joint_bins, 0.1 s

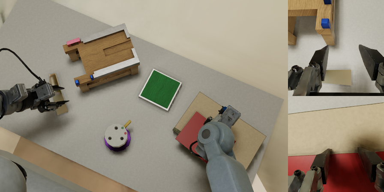R joints -43 36 -24 94 101 -26 50, 436 -327 115, 33 -8 -94, -25 -97 0, 45. L joints 32 -16 67 -112 -50 2 -17, 308 195 159, 51 -41 -76, -68 -73 -6, 46. Camera 140 -180 1380, 22 10 -97, 41 -91 0

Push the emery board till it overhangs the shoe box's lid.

132 126 121 128 131 131 127 115 135 128 125 131 155 120 125 115
